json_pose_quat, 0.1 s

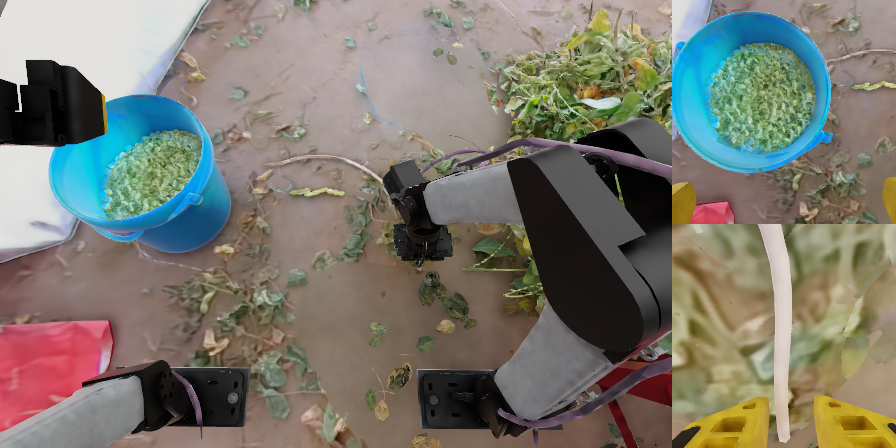R 255 -178 21, -1 -22 -98, -2 -98 22, 23. L 276 281 406, 47 0 -89, 0 -100 0, 94. Camera 79 -2 648, 35 0 -93, 1 -100 0
{"right": {"position": [0.255, -0.178, 0.021], "rotation": [0.110, 0.994, -0.009, -0.003], "gripper": 0.023}, "left": {"position": [0.276, 0.281, 0.406], "rotation": [0.001, 0.971, 0.001, 0.240], "gripper": 0.094}}

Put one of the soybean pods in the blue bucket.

{"right": {"position": [0.254, -0.178, 0.024], "rotation": [0.110, 0.994, -0.006, -0.004], "gripper": 0.025}, "left": {"position": [0.277, 0.279, 0.404], "rotation": [0.001, 0.971, -0.004, 0.239]}}
